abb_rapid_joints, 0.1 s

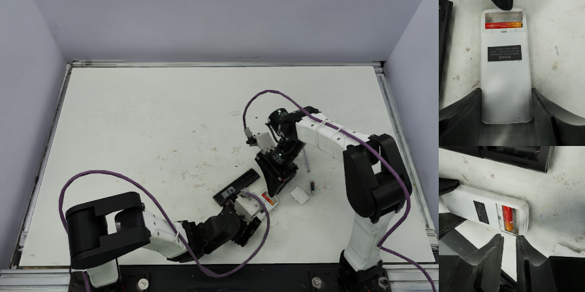R joints 24 109 75 -60 -25 -15, 242 -128 47, -23 36 -90, 57 -70 -43, 13. L joints -73 100 30 40 -20 -12, 169 -53 19, 58 -67 -47, -75 -66 0, 54. Camera -153 26 947, 51 0 -86, -1 -100 0
T_ROB_R: MoveAbsJ [23.6,109.3,74.7,-59.7,-24.9,-15.4], vmax, fine, tool0;
T_ROB_R: g_MoveTo 12.8;
T_ROB_L: MoveAbsJ [-72.8,99.6,29.9,39.8,-20.4,-12.4], vmax, fine, tool0;
T_ROB_L: g_MoveTo 53.8;

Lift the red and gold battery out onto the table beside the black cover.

T_ROB_R: MoveAbsJ [24.5,110.4,74.2,-57.9,-27.9,-18.0], vmax, fine, tool0;
T_ROB_R: g_MoveTo 12.4;
T_ROB_L: MoveAbsJ [-72.8,100.6,29.1,35.7,-19.6,-12.1], vmax, fine, tool0;
T_ROB_L: g_MoveTo 20.4;
